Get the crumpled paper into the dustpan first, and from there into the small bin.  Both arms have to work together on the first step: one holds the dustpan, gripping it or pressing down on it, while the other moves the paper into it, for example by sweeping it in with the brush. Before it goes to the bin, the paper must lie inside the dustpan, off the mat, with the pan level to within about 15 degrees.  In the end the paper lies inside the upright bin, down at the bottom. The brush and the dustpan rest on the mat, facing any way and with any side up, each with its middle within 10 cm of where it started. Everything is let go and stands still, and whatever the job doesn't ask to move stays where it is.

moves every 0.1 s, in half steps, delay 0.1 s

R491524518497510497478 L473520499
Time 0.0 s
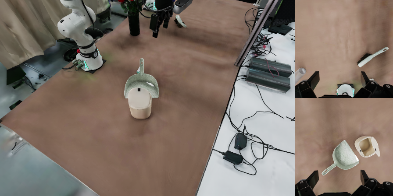C554 R511606417493600501446497416088e414551476 L636597648490599507445501416088e546550705

R484550534495520491478 L448540497501502502500
R470588561491534486481 L407570494501504502500
R454614588487544482490 L371588493501506502500
R437628609483550480500 L346600496
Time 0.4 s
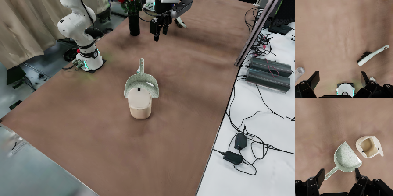C554 R512613419497600498438497422066e410550479 L631603647489599509444501417088e542549707

R424636618482554478500 L334606500500504500500
R415638617481556480500 L330608506499504498500
R412638610476556481500 L333610509499504498500
R414636603473556483500 L336610509499504498500
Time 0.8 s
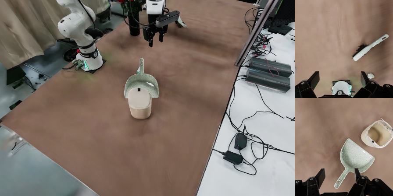C554 R507633435504600492420498441066e397547489 L610618645486598511440501420088e529547713

R419634599472556485500 L337610508499504498500
R422632597472554485500 L340610505499504498500
R425630591470554486500 L343610506
R427628584470554486500 L346608506499502498500
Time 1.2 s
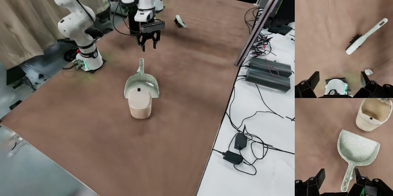C554 R498654451505598478406497465066e388547498 L588635644485598513437501422088e517547720

R430626579470556489500 L348608505497502500500
R439608564472550492500 L349606503497504500500
R451592551475542492500 L354606502
R472558526484528493500 L354606502497504497500
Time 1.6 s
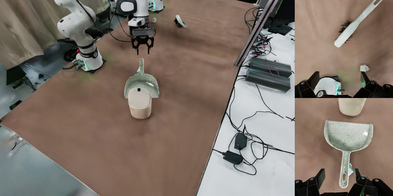C554 R489673465501593464400498490066e389548504 L566652644483597515435500424088e510548725

R488532507492516494500 L355604501497504497500
R499512493496508495500 L355604501499504498500
R503502487497504497500 L357604500499504498500
R503500487 L358604498499504498500
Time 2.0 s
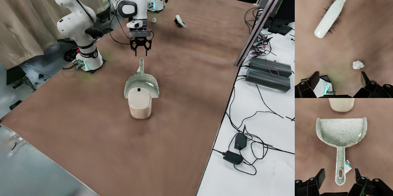C554 R486679469499592460400499499066e391548505 L544668643482597516432500426088e507549728

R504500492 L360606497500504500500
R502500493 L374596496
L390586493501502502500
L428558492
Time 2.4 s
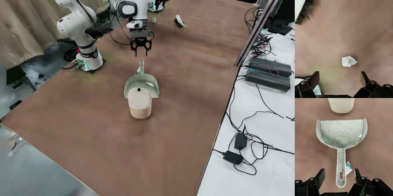C554 R486679468500591459400500500066e391548505 L524682644483597516430500429088e507548727

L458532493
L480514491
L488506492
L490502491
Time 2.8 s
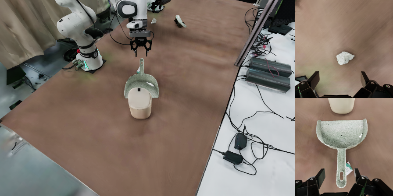C554 R486679467500591459400500500066e392548505 L518688644483597518429500429088e509548722

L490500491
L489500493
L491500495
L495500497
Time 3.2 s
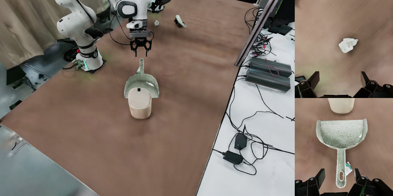C554 R486679467500591459400500500066e392548505 L518688643483597517430500428088e509548722

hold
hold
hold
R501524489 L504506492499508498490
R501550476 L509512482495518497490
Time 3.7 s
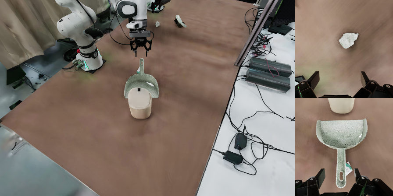C554 R486679467500591459400500500066e392548505 L517688643483597516430500428087e510548722

R500576466 L512520474492530496493
R501594463 L520524471490540498500
R502582475507504502500 L519522476493536498500
R505584478507504502500 L522524474492540499500
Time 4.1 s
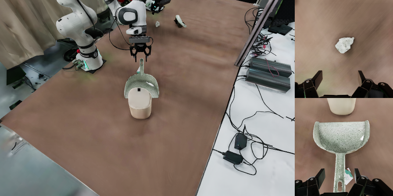C554 R485687461501590457400500499066e399548499 L518690639486598513423498436078e511547719

R512580477506504501500 L524526470490546498500
R516568479 L527530464487552497500
R518558485506502501500 L529532463486554499500
R518538490506502501500 L524550470490546501500
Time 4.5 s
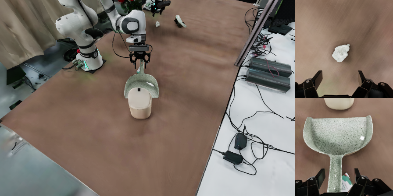C554 R484698458500590457400500499066e409549488 L520694634490599509412495452078e515547713

R518520493 L520562478493538501500
R515508493 L518560487496530501500
R514500491 L515560496500520503500
R511498491 L513552500500514503500
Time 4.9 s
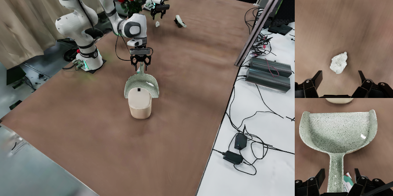C554 R485702458500592460400500500066e414550482 L521701631492599506406494467078e520548704

R508498491 L513544503501510502500
R503500495 L513538503501508502500
L513530503502506499500
L514524501
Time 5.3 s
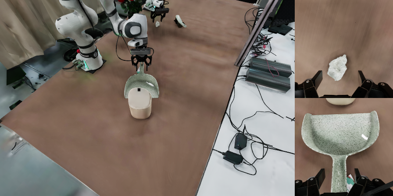C554 R487702457500591460400500500066e414550481 L520707631490599506405492471078e525549697

L516520500
L517520502
L517520502
L517520502
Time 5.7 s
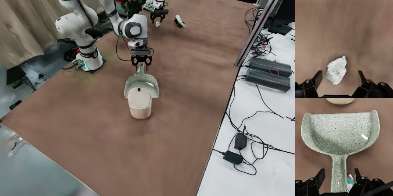C554 R487702457500592460400500500066e414551481 L520710631491599506404493472078e527550693

L517514502
L517508502
R499498498500500500460 L516504500502502499460
R499498498500500500460 L517502499502502499460
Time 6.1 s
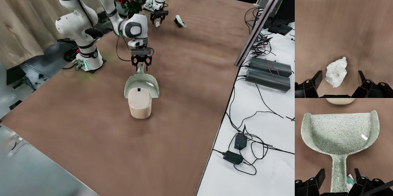C554 R486702457500591460400500500065e414551481 L520712631490599506405492471076e529551691

R499498498500500500460 L518500500502502499460
R500498500500500500460 L517502502502502499460
R500498500500500500460 L511500504502502499460
R500498500500500500465 L505500503500500500460
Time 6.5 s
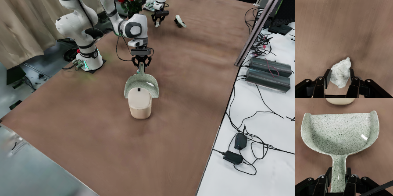C554 R486702457500591459400500500032e414551481 L522712631491599506404493472042e530551691

R500498500500500500471 L503500503501500502461
R500498500500500500472 L500500503501500502464
R500498500500500500472 L498502504501500502466
L498502504501500502466
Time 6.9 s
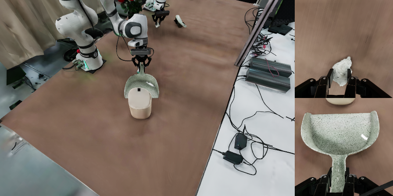C554 R486702457500591460400500500029e414551481 L522712631491599506404493472033e530551691

L498502504501500502467
L498502504
L498502504
L498502504
L498502504
L498502504
L498502504
L498502504
L498502504
L498502504
L498502504
L498502504
L498502504
R498470504 L504482502501498502490
R499440508 L510462499501494502490
R501408520499494498490 L519440497501490502490
R500384528495488497490 L525420495500488500490
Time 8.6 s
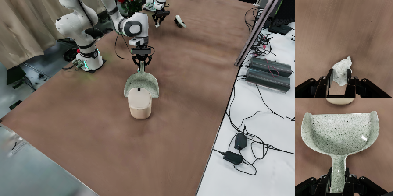C554 R488699458499593462400499501029e411550485 L523711630490599506405493469033e529551692

R506400555490468498490 L528406493499488498490
R510420575487452497490 L528400493499488498490
R517456598490436498490 L533400483499486498490
R524484613493428498490 L537404472500484500490
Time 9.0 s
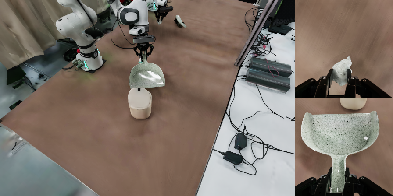C554 R492685468506592461401500485029e400547500 L528701627490599506408493461033e524548701

R531502622496422498490 L543414454501478502490
R538510627499418498490 L544424440503474503490
R544512628499416498490 L545436423503470503490
R547514628500414500490 L546446415505468503490
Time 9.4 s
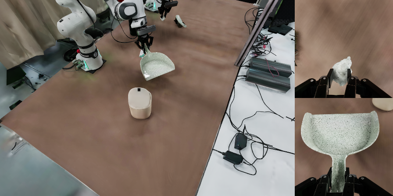C554 R496683487522591464414500448029e395548505 L535689620490599505413493452033e522547706

R549516634500414500490 L542456403507466505490
R550520638501416502490 L537464394506466508490
R555520641504416502490 L530472386508466509490
R559518646505416503490 L526476382508466509490
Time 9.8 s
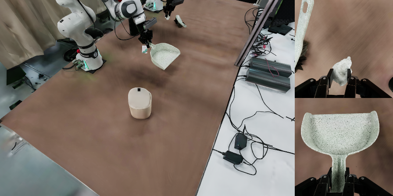C554 R502683505536589473444498417029e397548504 L543681607490599504422494437033e527548701

R562518649507414502490 L521480378508466509490
R563518651508414504490 L518480375506466511490
R560518648510418502490 L513482372506464511490
R558520644511422504490 L509484370506464511490
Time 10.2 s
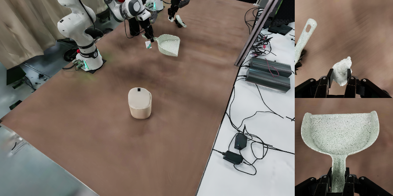C554 R509684525544589489483496402029e406549498 L549678591487599503435494424033e537552691

R551518624511434504490 L499486368506464511490
R543518605511446504490 L491490364506466511490
R532514572510464502490 L484492365506468511490
R521510547510480502490 L482494366505468509490
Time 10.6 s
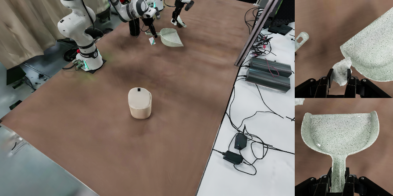C554 R515685540544590503515496401029e418551492 L553676574483599502451493413033e545559680

R515506527508490501490 L480496373505470509490
R510504518507494499490 L480496379504472507490
R509502514507496499490 L480494410502482506490
R507502512507498499490 L480492441503492503490
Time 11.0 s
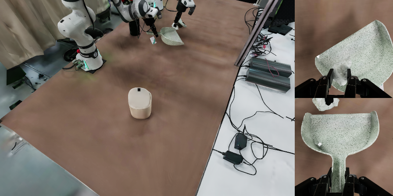C554 R516686543542590507521497402029e422553489 L553676558480598500466493406033e549568670

R506502511507500499490 L480490467
R505502506 L480486483
R504502502 L480484488
R503500497 L478484489
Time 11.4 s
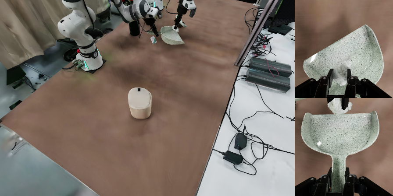C554 R517686545543590509522499403028e424553488 L553677553479598500470493405033e550572665

R502500496 L480486491
R501498494 L485492494
L493498498
hold
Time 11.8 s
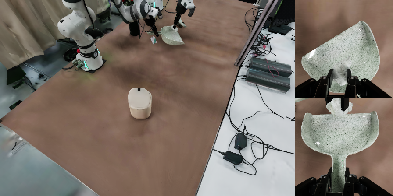C554 R517687545543590510521501402028e424554488 L550675552479598500468494405033e549572665

hold
hold
hold
hold
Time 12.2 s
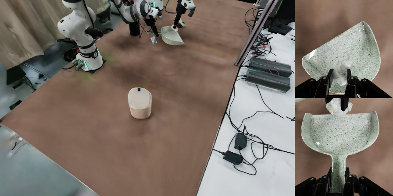C554 R517687545543590510521501402028e424554488 L551676552479598501469494405033e549572665

L496498501
L496498501
hold
hold
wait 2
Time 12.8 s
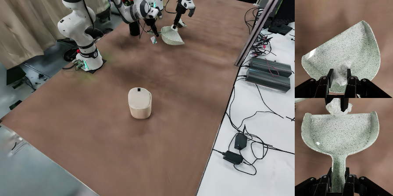C554 R517686545543590510521501402028e424554488 L550676552479598501469494405033e549572665

hold
hold
R496502501
hold
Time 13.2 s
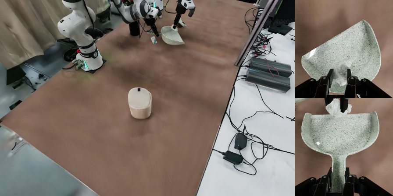C554 R517686545543590509521500402028e424554488 L550675552479598501469494405033e549572665

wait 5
L500524500
L498548501
L496568498
L496576495
L499572493
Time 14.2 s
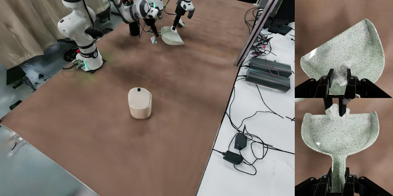C554 R517686545543590509521500402028e424554488 L549680553478598501468494405033e550573664

L504558492
L506546492
L508536491
L509532492
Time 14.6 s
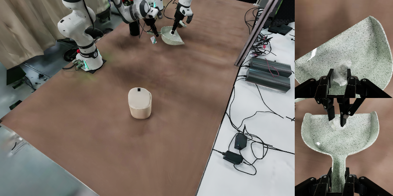C554 R517686545543590510521500402028e424554488 L548688553476597501469493405033e551576662

L509530492
L511532494
L511532494
L511532494
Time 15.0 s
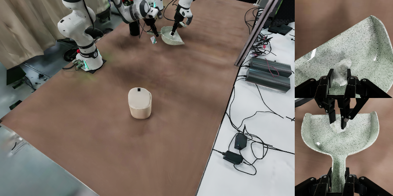C554 R517686545543590510521500402028e424554488 L548690553476597501469493405033e552577661

L511526494
L511520494499500493490
L512516495499500493540
L512514495499500493540
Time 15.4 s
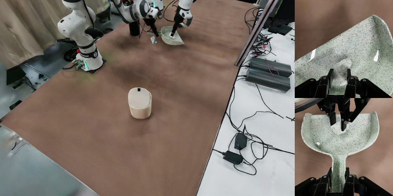C554 R517686545543590510521500402028e424554488 L548692552475597501469493405033e552578661

L512514495499502493540
L512514495499502493532
L509512495499502493523
L505510496499500496514
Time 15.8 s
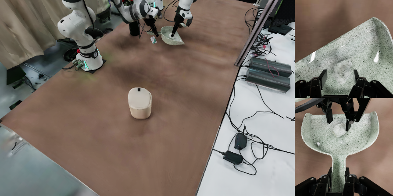C554 R517686545543590510521500402028e424554488 L549693552477597500469493405064e552578660

L500506497
hold
hold
hold
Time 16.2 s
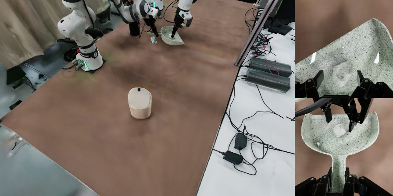C554 R517686545543590510521500402028e424554488 L549694552478598500468493405074e551578660

hold
hold
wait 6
L506470501
L513442500
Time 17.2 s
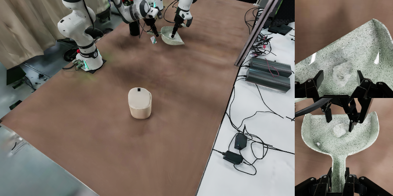C554 R517686545543590510521500402028e424554488 L549694552478598500469493405074e551578660

L521402501
L529368504
L538354518
L542352532
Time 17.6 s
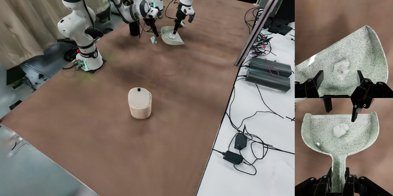C554 R517686545543590510521500402028e424553488 L553683551480598499469493405074e551575663

R492490481499506496490 L552370553502502506500
R482478460501514492490 L558386569504504507500
R503458435501534492490 L556408576502506509500
R522442414499552493490 L548424577502506509500
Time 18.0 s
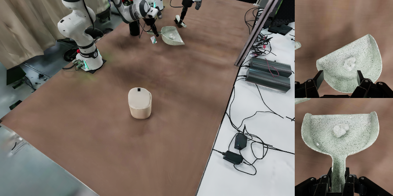C554 R517685543544589508516501401028e422553489 L563665556482598499471494404074e550568670

R536430400498568494490 L523452559502506509500
R539426387495576497490 L502474543501506507500
R525432383493578498490 L485488526501508507500
R518436384493580501490 L478494518501508507500
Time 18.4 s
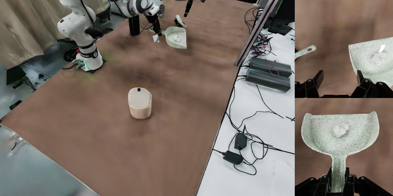C554 R524676530546588495483503401028e412550494 L570658563482598499472494404074e550564675

R504444382493582501490 L480494514499508508500
R492450381496582501490 L483492511499506508500
R474458378497582503490 L486492512499506506500
R460466377497582503490 L493492511
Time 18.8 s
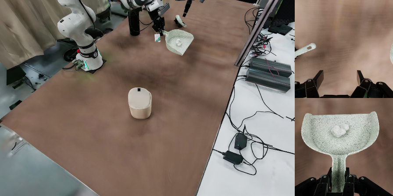C554 R525667515540588475445502417028e404548500 L568658564479598500470493405074e550563676

R441472372497584503490 L498494507
R428478370497584503490 L500496503
R408484368497584503490
R393490368497582503490
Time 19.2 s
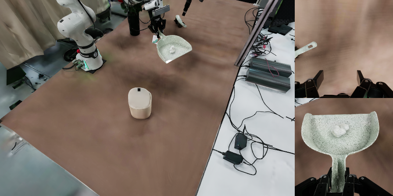C554 R518662498526588461415502447028e398548503 L568657565479598500468493405074e549562677

R374498368498580504490
R361504371498578504490
R371510376497564503490
R386514384495552504490
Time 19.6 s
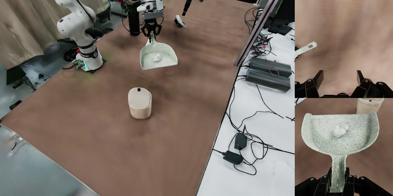C554 R504660480509589455401502485028e391548507 L568657565478598500468493405074e549562677

R413520393495534504490
R435524400497522505490
R457522429499512506490
R476520455501504504490
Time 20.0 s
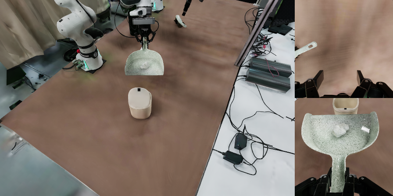C554 R493661465500588453400502504028e386549510 L568657565478598500468493405074e549562677

R488516476
R491514486
R493514488498496504490
R490514488498496504490
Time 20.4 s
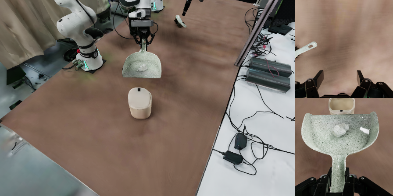C554 R491662463499588453400502507028e386549510 L568657565478598500468493405074e549562677

R493512488498496504490
R497510490498496504490
R499504493
hold
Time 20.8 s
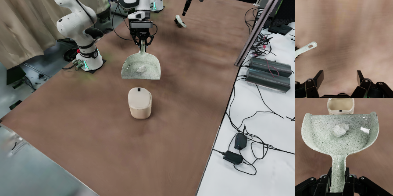C554 R490663461498588453400501506028e387549510 L568657565478598500468493405074e549562677

R504502502
R503502503
R503502503
hold
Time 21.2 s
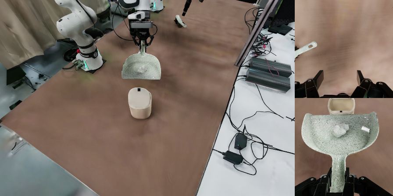C554 R490663461498588452400500505028e387549510 L568657565478598500468493405074e549563677

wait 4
R503498500
R503498500
R502490475507502499490
R500484450512502498490
R500478428517502499490
